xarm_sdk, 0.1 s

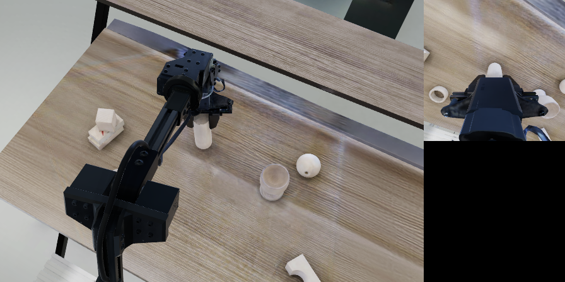R 371 79 96, 4 0 -100, 45 -89 1, 30. Camera -2 -134 810, 42 22 -88, 46 -89 0
arm.set_servo_cartesian([371.1, 79.1, 96.3, 179.2, -2.2, 27.0])
arm.set_gripper_position(451)

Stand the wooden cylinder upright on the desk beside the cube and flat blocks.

arm.set_servo_cartesian([375.1, 98.4, 120.6, 179.2, -1.8, 29.0])
arm.set_gripper_position(291)
